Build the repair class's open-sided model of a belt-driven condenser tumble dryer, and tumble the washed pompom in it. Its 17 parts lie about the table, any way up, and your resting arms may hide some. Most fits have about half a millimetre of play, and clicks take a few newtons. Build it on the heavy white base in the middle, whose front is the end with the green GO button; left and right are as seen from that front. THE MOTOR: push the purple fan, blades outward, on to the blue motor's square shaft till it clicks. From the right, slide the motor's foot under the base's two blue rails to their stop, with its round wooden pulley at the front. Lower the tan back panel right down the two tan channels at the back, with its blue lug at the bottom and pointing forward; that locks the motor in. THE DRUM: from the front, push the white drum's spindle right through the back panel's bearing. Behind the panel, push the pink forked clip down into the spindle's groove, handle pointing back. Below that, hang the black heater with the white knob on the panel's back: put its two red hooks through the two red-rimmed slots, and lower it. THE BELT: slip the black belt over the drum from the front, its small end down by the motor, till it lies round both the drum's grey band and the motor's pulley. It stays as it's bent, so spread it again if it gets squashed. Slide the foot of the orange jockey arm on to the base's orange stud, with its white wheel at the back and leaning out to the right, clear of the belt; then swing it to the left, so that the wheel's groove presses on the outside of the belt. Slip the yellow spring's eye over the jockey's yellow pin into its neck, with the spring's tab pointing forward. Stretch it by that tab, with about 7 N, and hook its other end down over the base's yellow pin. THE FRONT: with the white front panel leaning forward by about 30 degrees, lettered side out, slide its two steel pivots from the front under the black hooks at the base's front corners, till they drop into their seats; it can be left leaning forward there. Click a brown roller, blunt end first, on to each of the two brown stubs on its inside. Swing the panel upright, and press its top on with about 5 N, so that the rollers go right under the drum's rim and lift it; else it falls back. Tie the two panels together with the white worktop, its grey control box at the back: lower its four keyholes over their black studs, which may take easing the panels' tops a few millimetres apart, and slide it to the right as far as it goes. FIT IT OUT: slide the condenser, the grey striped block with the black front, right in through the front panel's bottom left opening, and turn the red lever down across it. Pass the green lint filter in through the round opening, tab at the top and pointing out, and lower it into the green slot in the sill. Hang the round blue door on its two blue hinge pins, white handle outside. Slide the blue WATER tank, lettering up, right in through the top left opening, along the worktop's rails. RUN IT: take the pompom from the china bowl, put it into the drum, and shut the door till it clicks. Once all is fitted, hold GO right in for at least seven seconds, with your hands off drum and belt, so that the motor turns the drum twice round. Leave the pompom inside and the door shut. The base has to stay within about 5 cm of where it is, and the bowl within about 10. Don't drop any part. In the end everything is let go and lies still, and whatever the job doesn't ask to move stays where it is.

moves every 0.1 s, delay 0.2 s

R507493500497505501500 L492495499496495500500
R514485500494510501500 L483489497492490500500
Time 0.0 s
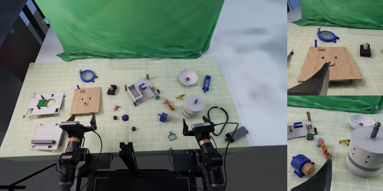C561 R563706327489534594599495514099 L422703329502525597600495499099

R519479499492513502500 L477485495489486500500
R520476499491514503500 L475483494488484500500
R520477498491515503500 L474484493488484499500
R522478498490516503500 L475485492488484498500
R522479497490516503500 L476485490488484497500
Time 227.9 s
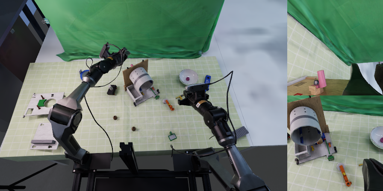C561 R550678349475556579596507525000 L476675407546540579553416512031

R501493498 L481503489517488507500
R501493498 L474504488519486509500
R500492498 L470508484519484511500
R500494499 L469516480516486513500
R500496499 L471521478513488515500
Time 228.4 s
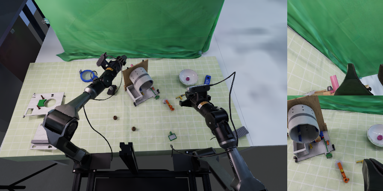C561 R551677348476556579597507525000 L468679401528526592560420504037

L476519480510490513500
L479522480508492514500
L480525479505493514500
L479530477504493516500
L486521484502495511500
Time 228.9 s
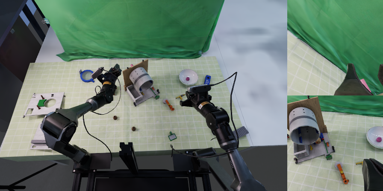C561 R551676348476555580597507525000 L457688393510517598574433504037

L488525486500496511500
L489532485498497513500
L487539483497497515500
L488543483495498515500
L489543484494499514500
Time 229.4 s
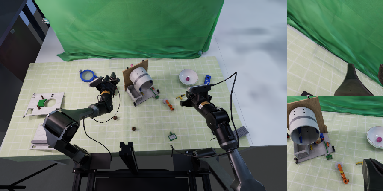C561 R551676348476555580597507525000 L451698387501518598584446509037

L491541485493500512500
L494530488495500509500
L497525490495501507500
L498523491495501506500
L497523492495501506500
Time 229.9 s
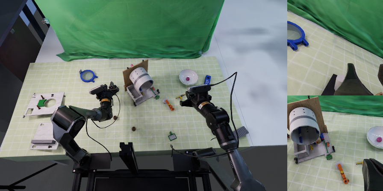C561 R551676348476555580597507525000 L447711382496525597590459514037

L497521492495501506500
L498518493496501505500
L498515494497501504500
L498514494497501504500
L498513494497501504500
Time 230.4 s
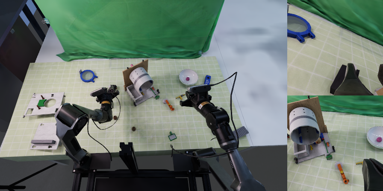C561 R551676348476555580597507525000 L446718381495531595592464516037

L499514494497501504500
L498513494497501504500
L499510494498501503500
L500507495
L500505496
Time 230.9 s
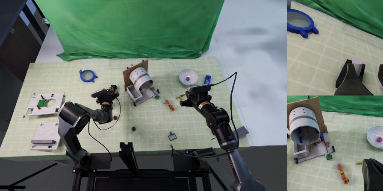C561 R551676348476555580597507525000 L446721380494533594593467517037

L500505496
L500505496
L500505496
L500504497
L500502498
hold
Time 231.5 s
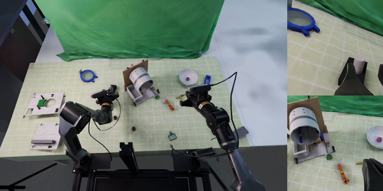C561 R551676348476555580597507525000 L445722379494534594593469517037

hold
hold
hold
hold
hold
hold
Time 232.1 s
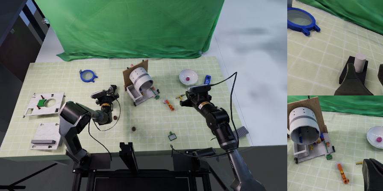C561 R551676348475555580597507525000 L445722379494534594594469517037

L500503507
L501505514
L500504514
L500502516
L499502516
L499502516
L500502513501500498500
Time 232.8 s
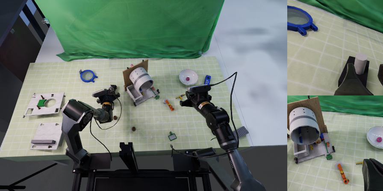C561 R551676348475555580597507525000 L446725383495534594594470516037

L500502512
L499502511
L498501512
L498501512
L498500511
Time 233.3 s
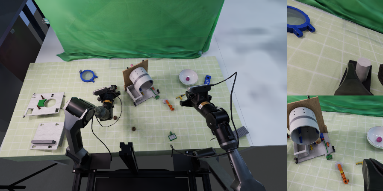C561 R551676348475555580597507525000 L446726386496533594594470515037

L499500508
L499500505
L499500504
L499500504
L499500504
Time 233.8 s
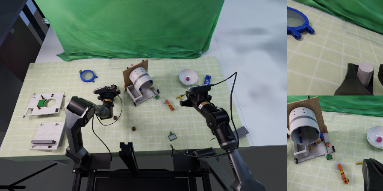C561 R551676348475555580597507525000 L446726388496533594594470514037

L499500503
hold
hold
hold
hold
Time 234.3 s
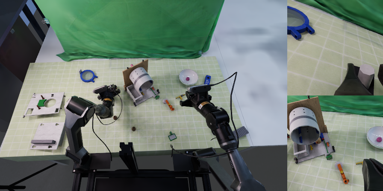C561 R551676348475555580597507525000 L446726389496533594594469515037

L500500500500500500472
L500500500500500500472
L500500500500500500485
L500500500500500500491
L500500500500500500491
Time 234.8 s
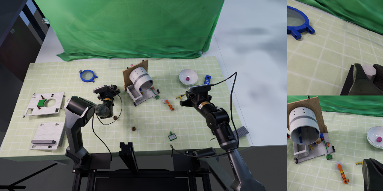C561 R551676348475555580597507525000 L446726389496533594594469515019

L500500500500500500491
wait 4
L500496500
L501492499
L501484499
L501476499
L501465502504500499490
L501458503506500498490
L503446506509500495490
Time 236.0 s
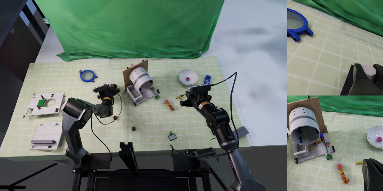C561 R551676348475555580597507525000 L446721389496534594593468515019

L503437508511500493490
L504432512511499490490
L504430514511499488490
L506433520507501485490
L508436524505502483490
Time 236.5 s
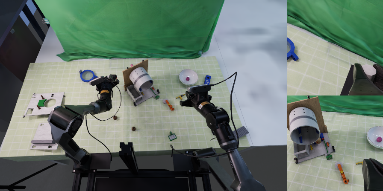C561 R551676348475555580597507525000 L449698393500521598589455510019

L513452529499505482490
L517467531494506482490
L514483523493505486490
L517496524490507487490
L519504527486509487490
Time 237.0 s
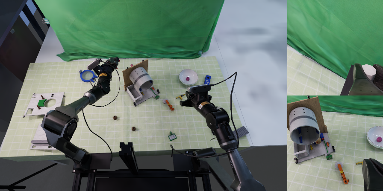C561 R551676348475555580597507525000 L454679406510520597576435506019

L522507530484511486490
L523509530484512485490
L523514526484513486490
L524518522484514487490
L524518518485515487490
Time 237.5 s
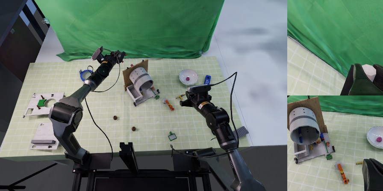C561 R551676348475555580597507525000 L462683418528536589563423511019

L524517516487515488490
L522516513488516488490
L520516510488517487490
L517516506488518487490
L515516503488518488490
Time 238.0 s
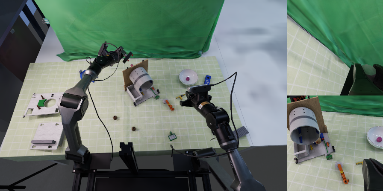C561 R551676348475555580597507525000 L470692426552546572551416517019

L513517499489518488490
L512518496489519487490
L509520492489519487490
L506522489491520487490
L506525484493518488490
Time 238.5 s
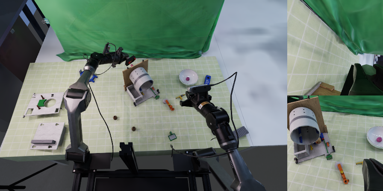C561 R551676348475555580597507525000 L473703428574546549541412522019

L507525482496515489490
L508520483498512491490
L511511482500508494490
L513504482501504496490
L513500483502503497490
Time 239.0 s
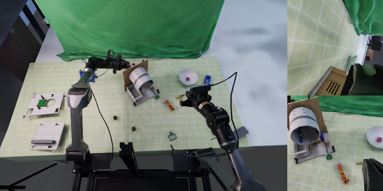C561 R551676348475555580597507525000 L475716422586541531534409524019

L510493489503501497490
L511490491503501498490
L511490492503501498490
L511491491503501498490
L511491491503501498490
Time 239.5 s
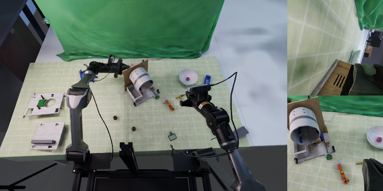C561 R551676348475555580597507525000 L476718417587540529533409524019

L511491491503501499490
L510491492503500499490
L509490494
L507490496502501498490
L506490498502501498490
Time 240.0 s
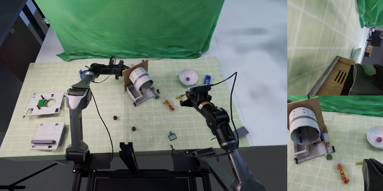C561 R551676348475555580597507525000 L478719414587540530534409524019

L506490498
L506490498
L506490498
L505491498
L504494498
L502497498
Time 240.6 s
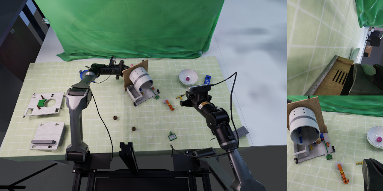C561 R551676348475555580597507525000 L479717414587538530533408523019

L501500498
hold
hold
hold
hold
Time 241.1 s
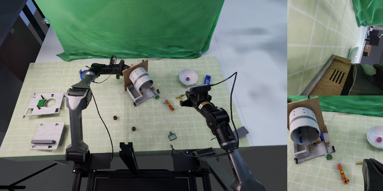C561 R551676348475555580597507525000 L480716414588538530532408522019

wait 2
L502499498
L503498495500501498490
L503498496
L503499497
L502499498
L501499499
hold
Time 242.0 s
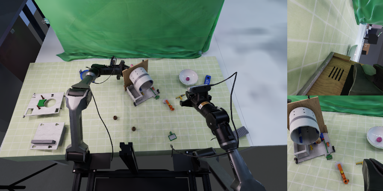C561 R551676348475555580597507525000 L481716412589536529531407522019

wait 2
L502499499
L503499499
L504499497
L504500497
L501501497
L501501497
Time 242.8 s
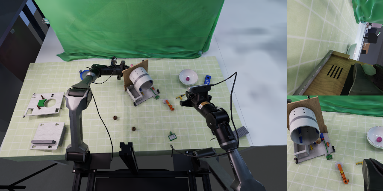C561 R551676348475555580597507525000 L481715412589536529531407522019

L500501497
L500501496
L499501496
L499501496
L500502496
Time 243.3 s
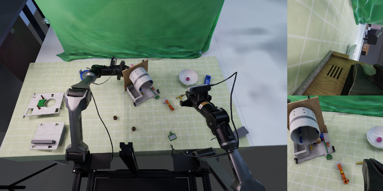C561 R551676348475555580597507525000 L481715412588536530530407521019

L501503496
L502503497
L503503497
L504503497
L504503497
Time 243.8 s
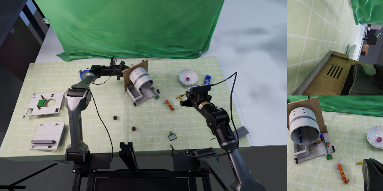C561 R551676348475555580597507525000 L481715411588536531530407522019

L505503498
L506503498
L505502496
L504502495
L504502495
L504502495
L505502495
L505502495
L505502496
L504502496
L504502496
L504502496
L504502497
L504501497
L504501497
L503501497
L503501497
L503501497
L503501497
L503501497
L503501497
L503501498
L502501498
L502501498
L502501498
L503501498
L502501498
L502501499
L503501500
L503502501
L503502501499501501490
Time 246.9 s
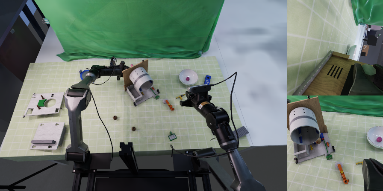C561 R551676348475555580597507525000 L481715411588536531531407521019

L502502501
L500502501
L499502500
L499501500
L498502500
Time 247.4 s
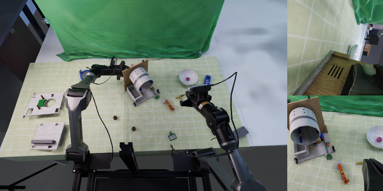C561 R551676348475555580597507525000 L481715411588537530532408521019

L497502500
L497502500
L498503500
L499503500
L500503500
L501503501
L501503501
L502503501
L503503502
L503502501
L502502499
L502502498
L502502498
L502502498
L502502498
L502502498
L502501498
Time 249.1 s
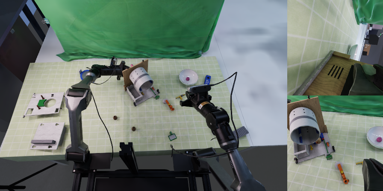C561 R551676348475555580597507525000 L481716411588537530532408522019

L502502498
L502502498
L502501498
L502501498
L502502498
L502501498
L502502498
L502502498
L502501498
L501502499501499500490
L500502501
L499502501
L498502500
L497502500
L497502499
L497502500
L498502500
L499502500
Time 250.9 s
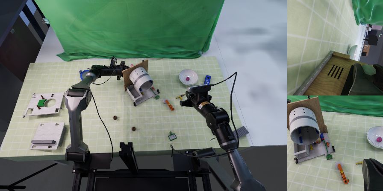C561 R551676348475555580597507525000 L481716411588537531531407522019

L500502501
L501502501
L502502501
L502502501
L503502502
L503502502
L503502502
L503502502
L503502502
L503502502
L503502502
L503502502
L502502502
L502502501
L502502501
L502502501
L502502501
L502502502
L502502501
L502501500
L501501499
L501500498
L501500498499499501490
L499498500499498502490
L496497503499496501490
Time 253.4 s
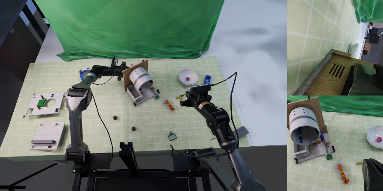C561 R551676348475555580597507525000 L483716410588537529532408520019

L496497503500496499490
L496497503500497498490
L496497503501497497490
L496498502500498498490
L497498501499498500490
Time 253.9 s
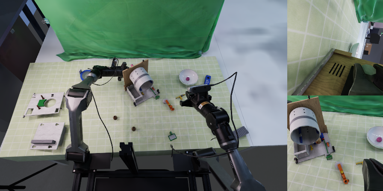C561 R551676348475555580597507525000 L483716410588537530532408520019

L497498501
L497498501
L497498501
L497498501
L497498501
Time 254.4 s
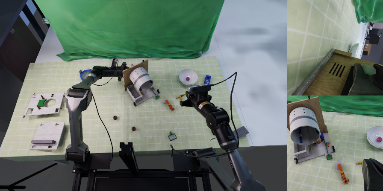C561 R551676348475555580597507525000 L483716410588537530532408521019

L497498502
L498498502
L498498501
L498498501
L498498501
L498498502
L498498501
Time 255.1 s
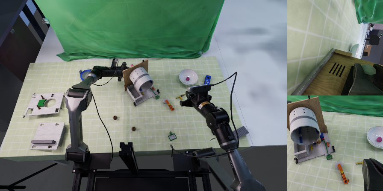C561 R551676348475555580597507525000 L483716410587538531532408521019

L498498501
L498499501
L498499501
L499499501
L499499501
L499499501
hold
L500499499501501500490
L501499497501502499490
L501500498
L501502498
L501503498
L501505499
L500506499
L500508499
L500507499
L500507499
L500507499
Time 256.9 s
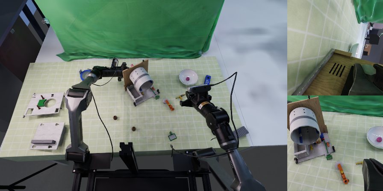C561 R551676348475555580597507525000 L483716410588537530532407520019

L500507499
L500507499
L500507499
L500506499
L501505499
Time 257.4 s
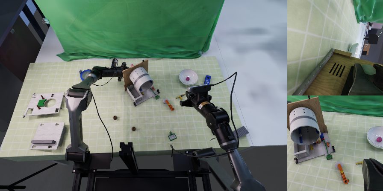C561 R551676348475555580597507525000 L483716410588536530531407521019

L501505499
L500505499
L500505499
L500504499
L500504499
L500504500
L500504500
L500504500
L500503500
L501503500
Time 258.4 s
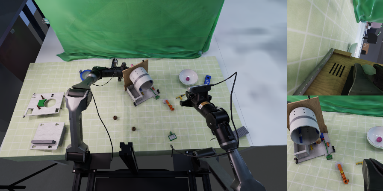C561 R551676348475555580597507525000 L483717410589535530530407520019

L500503500
L500503500
L500502500
L500502500
L500502500
L500502500
L500502500
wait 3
L500499500500499501490
L500497500
L500495500501498501490
L500493500501497501490
L501493499502497502490
L501492499503498502490
L501491499502499501490
L501493499501499501490
L500494500
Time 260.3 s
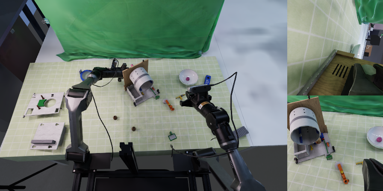C561 R551676348475555580597507525000 L483718409587538532533408519019

L499495501501499499490
L499497501
L499498501
L499498501
L499499501
L499499501
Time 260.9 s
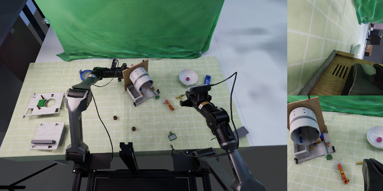C561 R551676348475555580597507525000 L483718410587538532534408518019

L499498501
L499499501
L499498501
L499499501
hold
L499499501
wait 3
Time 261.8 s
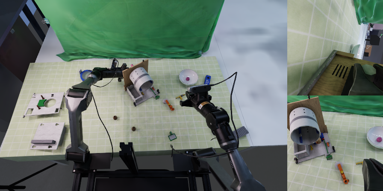C561 R551676348475555580597507525000 L483718410587537532533407518019

hold
L499499500500499500514
L499499500500499500509
L499498501
L497494504
L497494504
L497494504
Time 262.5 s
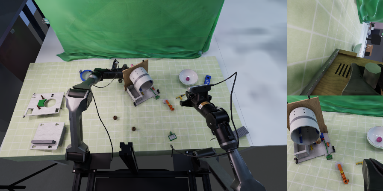C561 R551676348475555580597507525000 L483719409587538532534408518028

L497495503
L497495503
L497495503
L497495503
L497496503
L498496502
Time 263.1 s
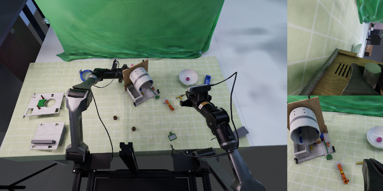C561 R551676348475555580597507525000 L483719409587538532533408519028

L499496502
L499496502
L500496501
L500497501
L500497501
L500497501
L500497501
L500498501
hold
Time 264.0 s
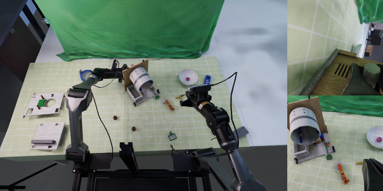C561 R551676348475555580597507525000 L483719409587538532534408519027

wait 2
R504505502497502499514 L497498498
R508509505495503498506 L495497497
R518518508490507497500 L488496494
R527525510486510496500 L483496491
R523525509487508496505 L486499491
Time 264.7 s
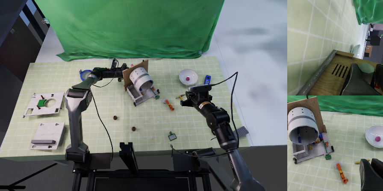C561 R553676349479557579597507521004 L482717409586538533533407518027

R525526507486508496507 L486497490
R529528506485509496506 L485494489
R524524505487507496500 L488495489
R526525502486508497505 L490484490503503501500
R529526501484509497505 L492474490506503501500
